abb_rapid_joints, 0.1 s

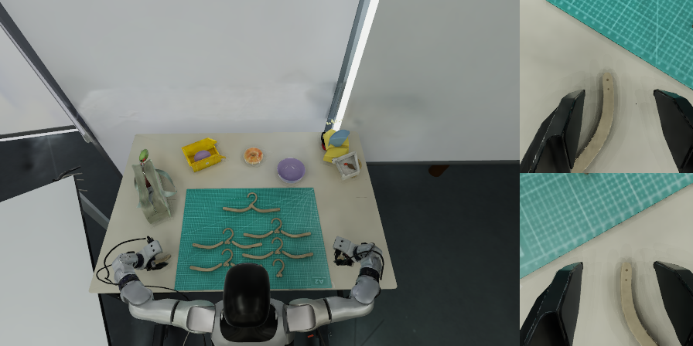R joints -30 -83 39 36 36 -11 73, 243 -335 45, 21 45 -87, 90 -44 -1, 51. L joints -29 85 -48 48 -51 -20 -75, 239 356 42, 31 -52 -80, -85 -53 1, 52. Camera -107 -23 1179, 55 -1 -84, -1 -100 0
T_ROB_R: MoveAbsJ [-30.4,-83.4,38.7,36.0,35.7,-11.2,73.4], vmax, fine, tool0;
T_ROB_R: g_MoveTo 51.3;
T_ROB_L: MoveAbsJ [-28.9,85.2,-48.4,47.8,-51.4,-20.0,-74.9], vmax, fine, tool0;
T_ROB_L: g_MoveTo 51.5;

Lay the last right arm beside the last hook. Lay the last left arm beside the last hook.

T_ROB_R: MoveAbsJ [-37.3,-77.3,39.0,57.0,30.2,-21.3,82.6], vmax, fine, tool0;
T_ROB_R: g_MoveTo 52.2;
T_ROB_L: MoveAbsJ [-33.2,81.1,-48.0,59.8,-48.8,-22.8,-81.2], vmax, fine, tool0;
T_ROB_L: g_MoveTo 52.4;
